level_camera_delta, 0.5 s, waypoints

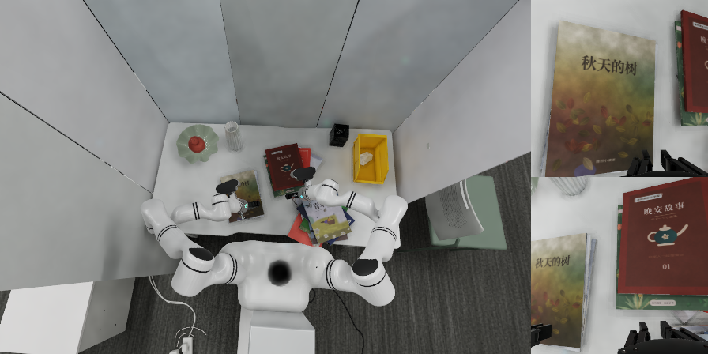R 120 1227 301, -31 93 17, 93 27 26, 19. L -46 1229 253, 32 93 19, 90 -36 25, 14. Camera 1310, 0 95 30, 100 0 0

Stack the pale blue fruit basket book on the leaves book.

R696505459499496498500 L698500450479502502499
